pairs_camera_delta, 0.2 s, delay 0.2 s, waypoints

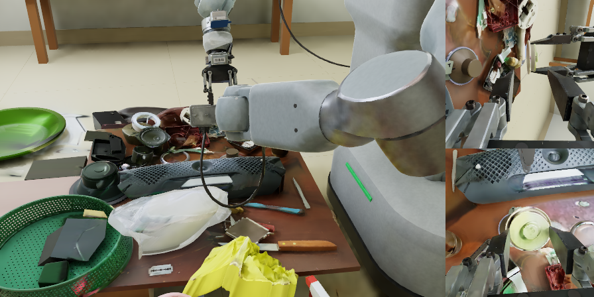R -2 -96 1139, 6 99 -9, -100 6 -8, 43. L 3 -78 1062, -11 -5 99, -5 -100 -6, 37. Camera 613, 0 -87 -49

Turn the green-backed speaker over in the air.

R: position x=-3 y=-1 z=+0 rotation rx=-0.4 ry=-1.1 rz=-0.2 grip=-13 | L: position x=+0 y=+0 z=+0 rotation rx=-0.1 ry=+0.0 rz=+0.1 grip=-1
